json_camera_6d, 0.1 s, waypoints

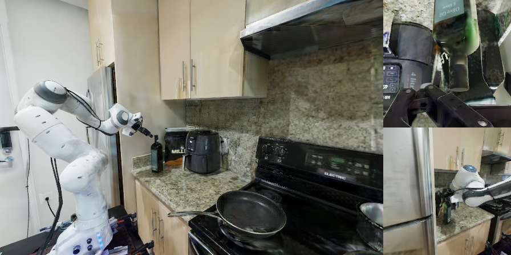R -327 66 1226, 56 61 57, -64 -12 76, 80. Camera 544, 0 -99 -14
{"arm": {"position": [-0.327, 0.066, 1.226], "rotation": [-0.525, 0.786, -0.326, -0.644, -0.117, 0.756], "gripper": 0.080}}

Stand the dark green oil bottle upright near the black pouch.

{"arm": {"position": [-0.359, 0.029, 1.188], "rotation": [-0.510, 0.803, -0.309, -0.637, -0.111, 0.763], "gripper": 0.088}}
